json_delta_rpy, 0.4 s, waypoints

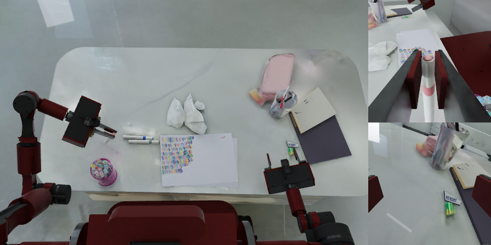R 394 -417 102, 93 2 -36, 12 -95 28, 92. L 434 205 221, -23 -86 -45, -97 26 0, 12. Camera -40 -41 1319, 43 -1 -90, -1 -100 0

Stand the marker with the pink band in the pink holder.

{"right": {"rotation": {"roll": 0.0, "pitch": -0.1, "yaw": 0.0}}, "left": {"position": {"x": -56.9, "y": 54.2, "z": 48.0}, "rotation": {"roll": -25.6, "pitch": 6.6, "yaw": -1.7}, "grip": 0.00}}
